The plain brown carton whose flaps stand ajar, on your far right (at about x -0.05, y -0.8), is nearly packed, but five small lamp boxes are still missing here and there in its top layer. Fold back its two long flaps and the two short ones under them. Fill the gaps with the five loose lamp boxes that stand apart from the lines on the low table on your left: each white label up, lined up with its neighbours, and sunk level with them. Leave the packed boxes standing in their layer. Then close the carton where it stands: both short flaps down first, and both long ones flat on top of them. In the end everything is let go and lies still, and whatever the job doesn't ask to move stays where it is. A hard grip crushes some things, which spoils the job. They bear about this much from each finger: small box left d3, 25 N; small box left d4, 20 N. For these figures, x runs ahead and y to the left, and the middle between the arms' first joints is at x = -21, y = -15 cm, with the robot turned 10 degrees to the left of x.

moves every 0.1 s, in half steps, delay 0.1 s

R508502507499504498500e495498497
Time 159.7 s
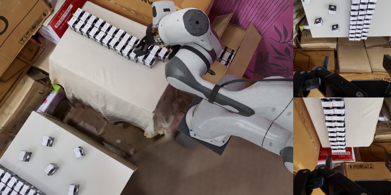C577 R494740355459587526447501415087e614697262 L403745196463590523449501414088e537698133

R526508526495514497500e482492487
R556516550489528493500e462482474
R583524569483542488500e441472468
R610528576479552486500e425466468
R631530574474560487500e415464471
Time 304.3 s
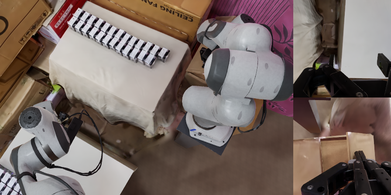C577 R568826356473594480417488554007e564671301 L413798276499600497456497410073e470676189

R555522479492498481515
R540516486494498487506
R527518492497498490500
R519522492497498493500
R521522491497498493500
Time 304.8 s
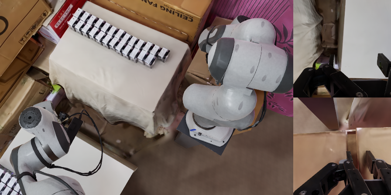C577 R580832352486596474415502553027e566672307 L413798276499600497456497410073e470676189

R515514496498500494500
R507510499
R503514500
R502518499
R503516500
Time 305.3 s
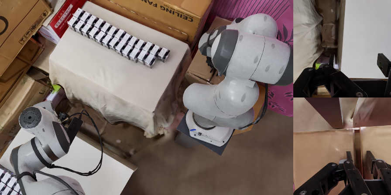C577 R581836352488596473415505553027e569673312 L413798276499600497456497410073e470676189

R503514500
R503512500
R503508500
R503502500
hold
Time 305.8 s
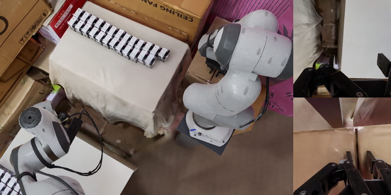C577 R581838352488596473415505553027e571674316 L413798276499600497456497410073e470676189

hold
hold
hold
hold
hold
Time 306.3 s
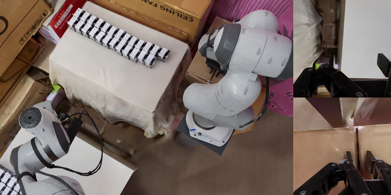C577 R582839352489596473415505553027e571674317 L413798276499600497456497410073e470676189

R500502500
R500504500
R500506500
R501508502
R501508502
R501508502
R501508502
R501508502
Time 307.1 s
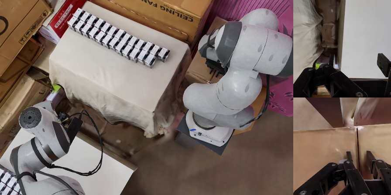C577 R582840351489596473415505553027e572674319 L413798276499600497456497410073e470676189

R501508502
R500506500
R500506500
R501506502
R501508502
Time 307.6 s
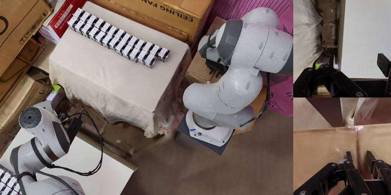C577 R582841351489596473415505553027e572675320 L413798276499600497456497410073e470676189

R500508503
R500508503
R500510503
R500500500
hold
R500498500
hold
R497462500
R496428498
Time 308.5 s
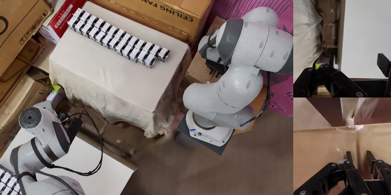C577 R582840351489596473415505553027e570674315 L413798276499600497456497410073e470676189

R496404501
R493410501503498500500
R496418508506498501540
R500414513506498501540
R501410517508498501540
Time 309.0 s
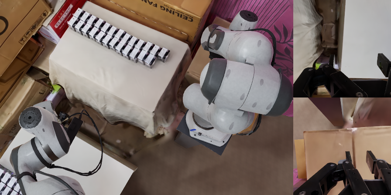C577 R582818353490596476415505552035e559671290 L413798276499600497456497410073e470676189

R503410520510496500540
R503412520512496498538
R502412519510496500528
R503410520510496500519
R506410521509496498509
